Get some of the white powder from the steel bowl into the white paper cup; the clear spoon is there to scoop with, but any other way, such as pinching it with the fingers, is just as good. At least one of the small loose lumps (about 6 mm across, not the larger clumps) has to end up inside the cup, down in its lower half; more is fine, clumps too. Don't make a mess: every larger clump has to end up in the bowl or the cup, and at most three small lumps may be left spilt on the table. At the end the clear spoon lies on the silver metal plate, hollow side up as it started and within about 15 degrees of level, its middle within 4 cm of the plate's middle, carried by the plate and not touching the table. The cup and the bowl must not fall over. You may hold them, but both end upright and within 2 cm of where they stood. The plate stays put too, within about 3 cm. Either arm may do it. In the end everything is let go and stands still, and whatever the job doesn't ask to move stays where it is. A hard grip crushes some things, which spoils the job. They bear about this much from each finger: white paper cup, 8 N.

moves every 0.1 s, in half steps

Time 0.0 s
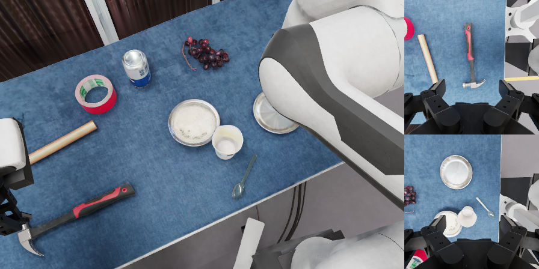C569 R535642325500600500538500408085e579557216 L420644279500600500536500407085e463557169

R482520502500494500460
R463538504500490500460
R437568508500484500460
R425580511500480500460
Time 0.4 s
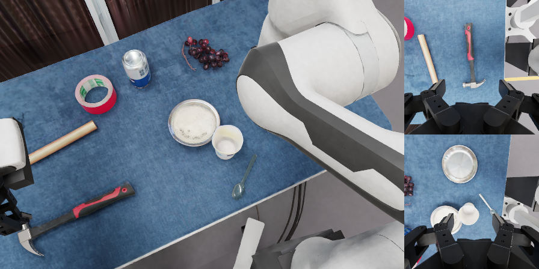C569 R526651326500600500547500412056e577554223 L420644279500600500536500407085e463557169

R416590512500476500460
R411592512500476500463
R411592512500476500473
R410590513500476500483
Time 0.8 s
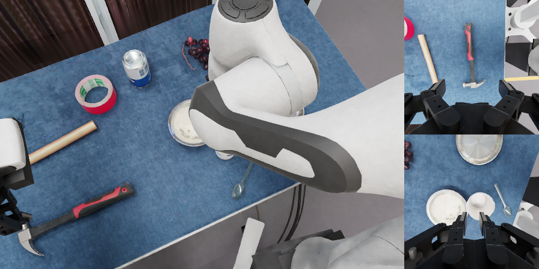C569 R508671327500600500562500422018e567550243 L420644279500600500536500407085e463557169

R412590514500476500493
R412592514500476500500
R424584514500478500500
R430572512500480500500
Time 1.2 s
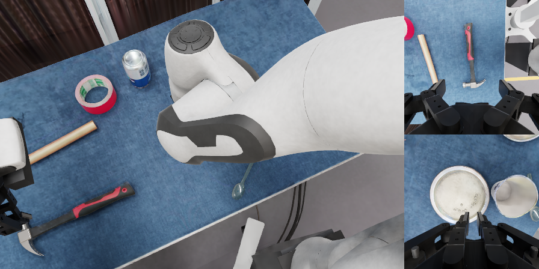C569 R491689329500600500575499434014e553551263 L420644279500600500536500407085e463557169

R450550510500486500500
R462536507500492500500
R484516505
R495504503
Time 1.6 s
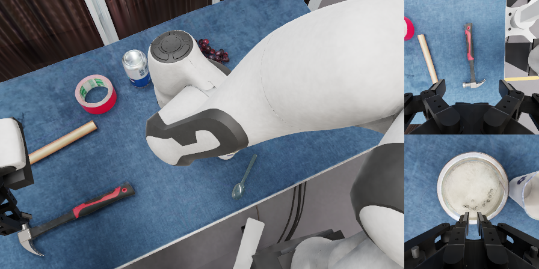C569 R484696330500600499578499438014e547555271 L420644279500600500536500407085e463557169

hold
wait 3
R513516513500502500500
R523530526
R523546530500504500500
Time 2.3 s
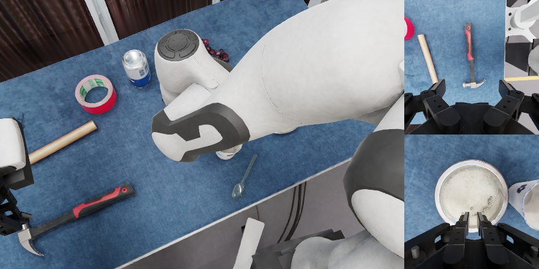C569 R488699333501600499577499436014e546556274 L420644279500600500536500407085e463557169

R514550522
R501536509
R498526504
R495516499
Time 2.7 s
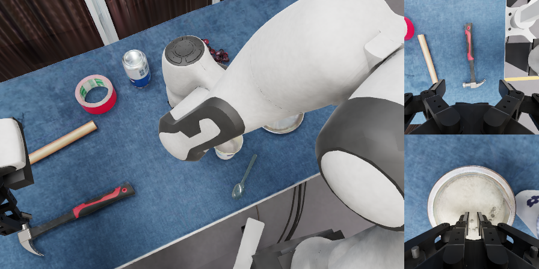C569 R489706335501600499577499436014e543558279 L420644279500600500536500407085e463557169

R492514495
R493508497
R497502502
hold
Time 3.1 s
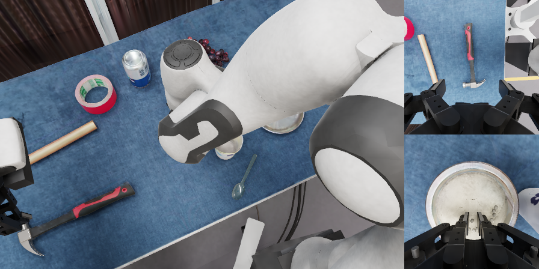C569 R488707334501600499577499436014e542559280 L420644279500600500536500407085e463557169

hold
hold
hold
R500502500500502500486
R500502500501502502486
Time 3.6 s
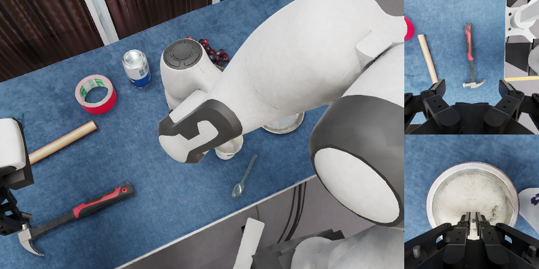C569 R488707335501600500576499435008e542559280 L420644279500600500536500407085e463557169

R499502498501500502490
R499500498500500500495
R500500500500500500495
R500500500500500500495
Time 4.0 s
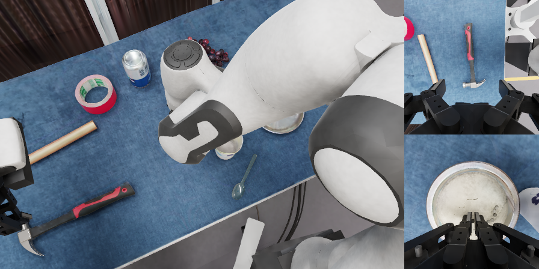C569 R488707334500600500576500435005e542559280 L420644279500600500536500407085e463557169

hold
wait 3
R502476499
R503454498
R520424487
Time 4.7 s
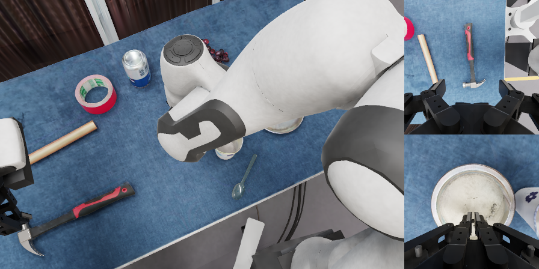C569 R489701334500600500576500436005e545557275 L420644279500600500536500407085e463557169

R534414479
R562424464
R581438455
R584462453
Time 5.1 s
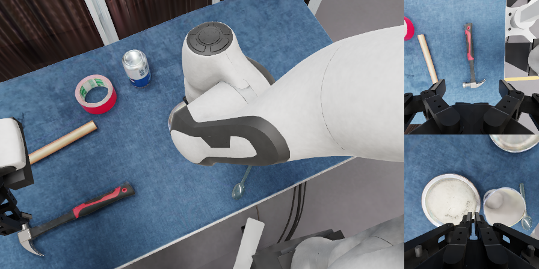C569 R501687327500600500576500436005e557550258 L420644279500600500536500407085e463557169

R574474460
R549486470
R539488479
R518492491
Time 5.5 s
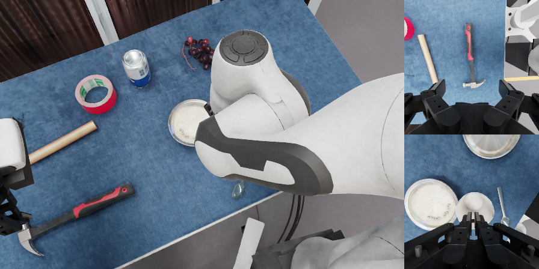C569 R511684322500600500577500436005e564549247 L420644279500600500536500407085e463557169

R507496496
hold
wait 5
R501520502
R501538502
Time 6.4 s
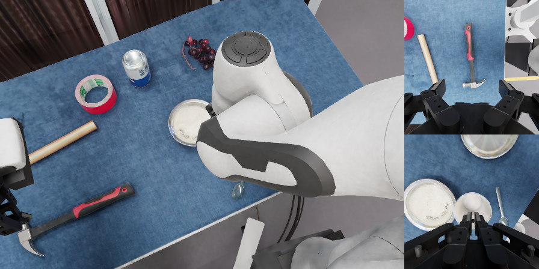C569 R512686321500600500576500436005e564549248 L420644279500600500536500407085e463557169

R499554503
R499554503
R499538503
R502528503
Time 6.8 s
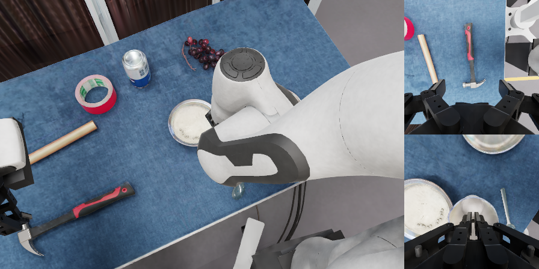C569 R512696322500600499577499436005e558550257 L420644279500600500536500407085e463557169

R501512502
hold
hold
hold
hold
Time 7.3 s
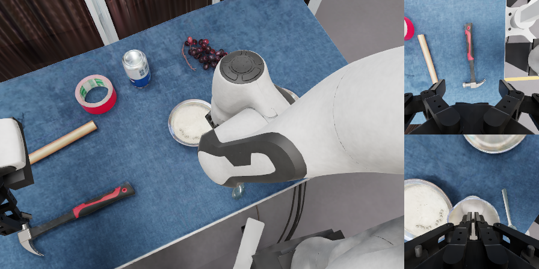C569 R511697322500600500577500436005e558550258 L420644279500600500536500407085e463557169

hold
hold
R503498501500500500514
R501498502500500500508
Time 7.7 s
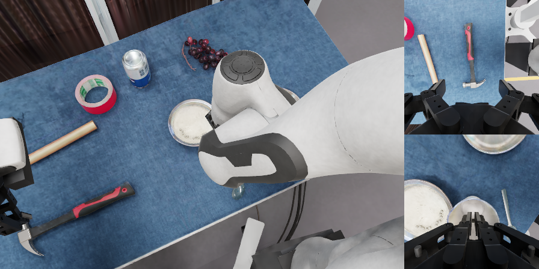C569 R512696322500600500576500435011e558550258 L420644279500600500536500407085e463557169

R500498500500500500506
hold
R500472500
R500442500
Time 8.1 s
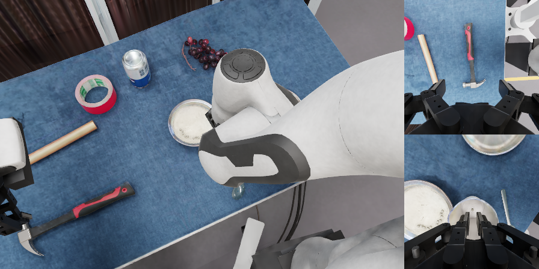C569 R512693322500600500576500436013e560550255 L420644279500600500536500407085e463557169

R499410498
R498402497
R499424498
R500444500
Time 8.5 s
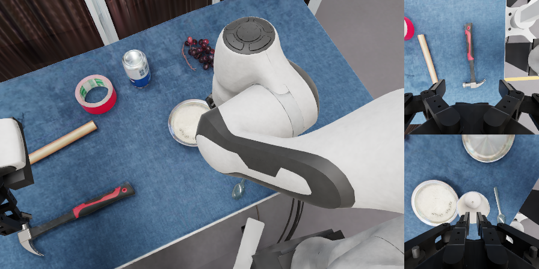C569 R512676322500600501576500436013e568549240 L420644279500600500536500407085e463557169

R499478498
R499494498
hold
hold
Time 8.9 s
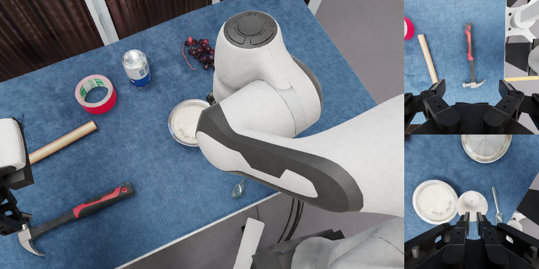C569 R512674322501600500576500436013e570550238 L420644279500600500536500407085e463557169

R497500502
R497500502
hold
hold
hold
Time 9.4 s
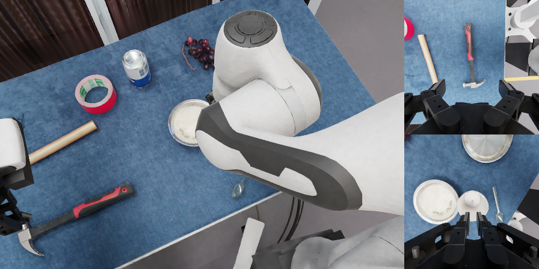C569 R512674322500600500576500436013e570550238 L420644279500600500536500407085e463557169

hold
hold
R510478505 L524512504502496499460
R521454508 L547524509504490495460
R543420516 L581542514507484493460
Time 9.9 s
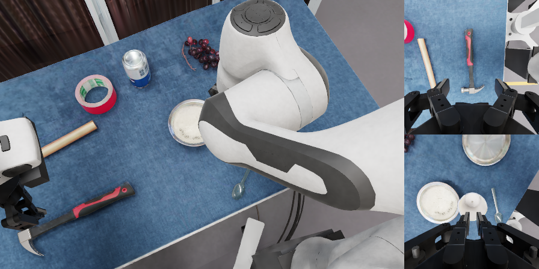C569 R514668324500600500576500436013e572550235 L427647281503600502541500409068e463558168

R556406519 L595550514509480492460
R574406525 L609558518511478491460
R585412528 L613560520510478489469
R599424528 L613560520510478489477
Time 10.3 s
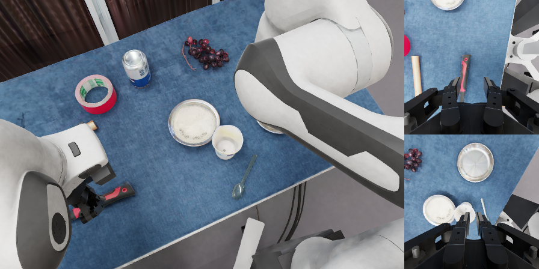C569 R530649329499600500576501435013e578554224 L449658284509599509555503416034e462558166

R604430528 L613558520510476489486
R607436529 L614560522510476489495
R605436530 L614560522510478489500
R605436530 L614562522510478489500
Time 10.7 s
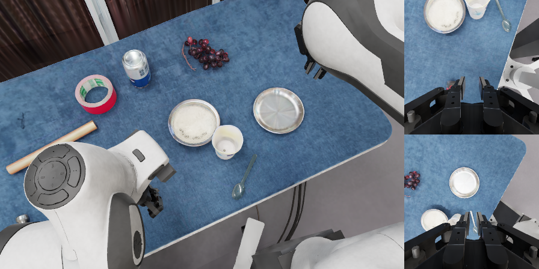C569 R551635336499600500576501435013e580555220 L473671288514597518569503427024e459555174

R605436530 L614560522511476491500
R594442527 L613560520511476491500
R583448524 L614560522510478489500
R557464517 L612560523509478488500
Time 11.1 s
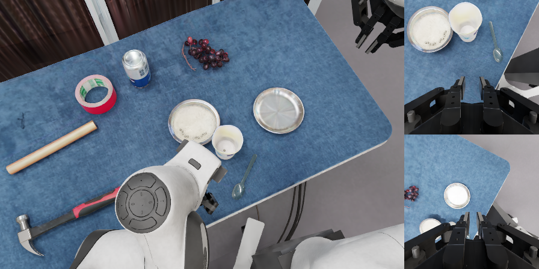C569 R570624342499600500576501436013e580555222 L496683292518594528580503440024e461550196

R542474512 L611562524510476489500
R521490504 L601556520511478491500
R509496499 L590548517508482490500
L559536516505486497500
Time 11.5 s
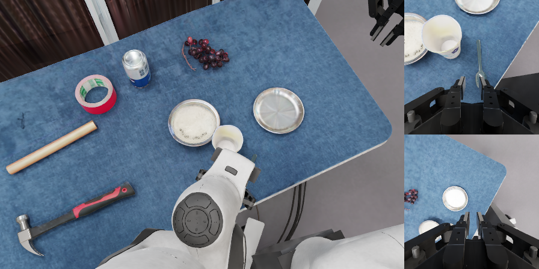C569 R574622343499600500577500436013e580554223 L514693296521591536587499452024e466553222

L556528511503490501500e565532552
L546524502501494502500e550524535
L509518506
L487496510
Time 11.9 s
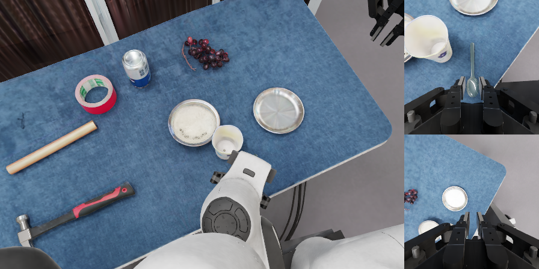C569 R574621343500600500577500436013e580554223 L520696297519591538589500455024e474557228

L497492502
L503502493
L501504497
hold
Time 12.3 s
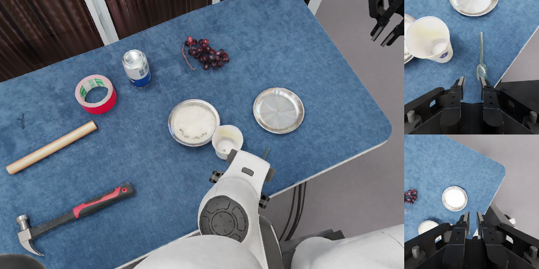C569 R574621342500600500576500436013e580554223 L520696296519591537589500455024e473556228

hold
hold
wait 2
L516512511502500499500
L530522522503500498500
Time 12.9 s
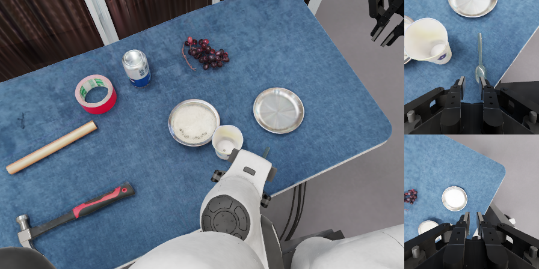C569 R574621342500600500576500436013e580554223 L522697297520590538589500454024e474558230

L544538537505498497500
L546544540508498498500
L541542536506500499500
L528542527
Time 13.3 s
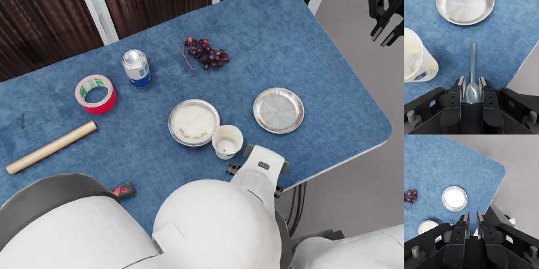C569 R574621342500600500576500436013e580554222 L530706304521589541589500455024e480567244

L513528520
L507518515
L503512505
L502510503
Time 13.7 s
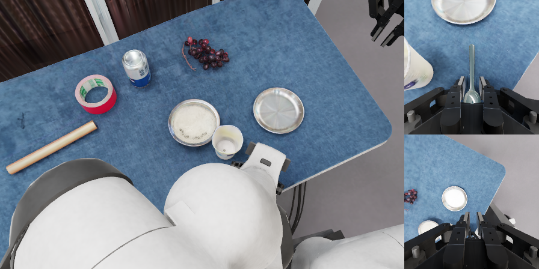C569 R574621342500600500576500436013e580554222 L532710307521589541589500455024e481571249

L501508506
L501508506e513502494
L500504504e511500491
hold
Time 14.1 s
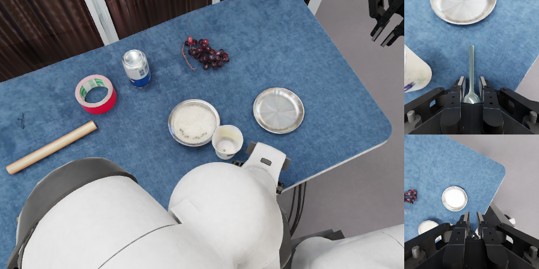C569 R574621342500600500576500436013e580554222 L532711308521589541589500455024e482572249

L500500500
hold
hold
hold
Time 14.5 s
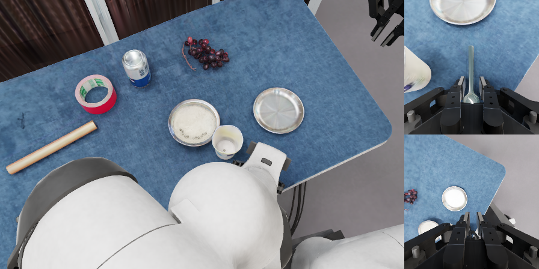C569 R574621342500600500576500436013e580554222 L533711308521589541589500455024e482572249

hold
hold
hold
hold
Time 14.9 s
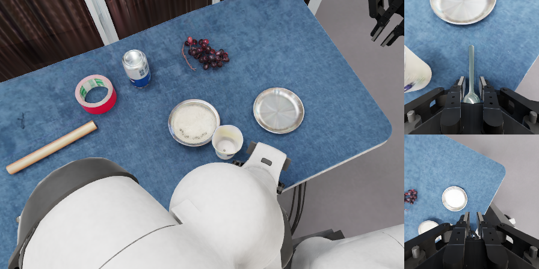C569 R574621342500600500576500436013e580554222 L532711308521589541589500455024e482572249

hold
L500498500499500498476
L500498500499500498476
L500498500500500500480
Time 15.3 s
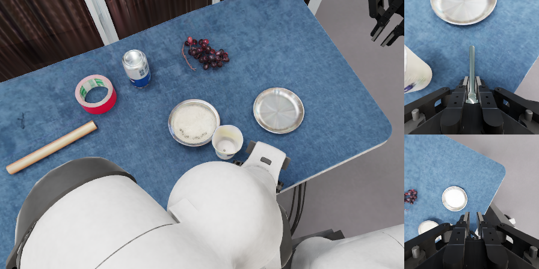C569 R574621342500600500576500436013e580554222 L532711308521589541589500455009e482572249

L501500497500500500488
L501500497500500500493
L498500501500500500493
L498500501500500500493
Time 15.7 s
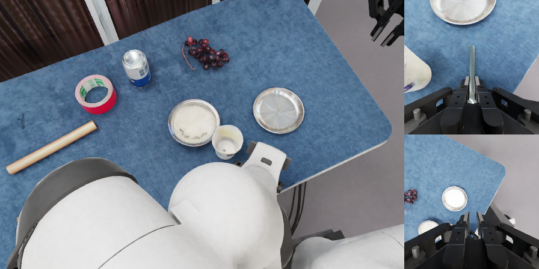C569 R574621342500600500576500436013e580554222 L532711308521589541589500455007e482571248

hold
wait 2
L505476501
L509452504
L525432529503500498493
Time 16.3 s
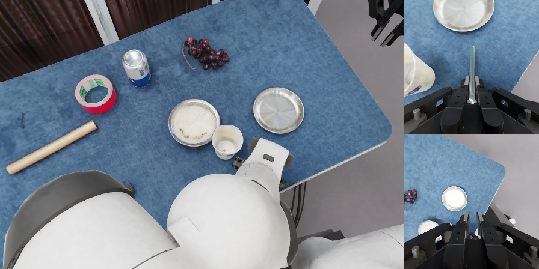C569 R574621342500600500576500436013e580554222 L534705309521588542589500455007e483569244

L539434551505500497493
L541462590508498498493
L544478607507500496493
L538498620508500498493
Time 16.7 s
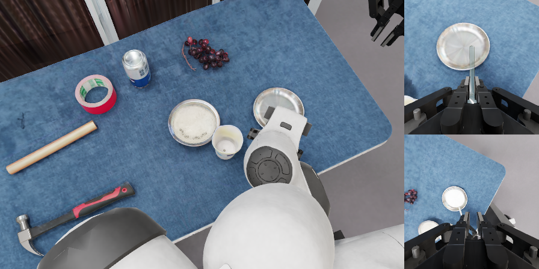C569 R574621342500600500576500436013e580554222 L542696327524585546589499455007e491569237

L531508619508500498493
L530510603508500498493
L528512588507500496493
L518510564
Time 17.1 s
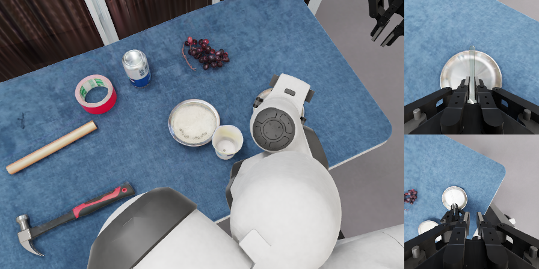C569 R574621342500600500576500436013e580554222 L547698345525583550589500455007e498578243

L515508547
L510504520
L507500507e500506504
Le494500506
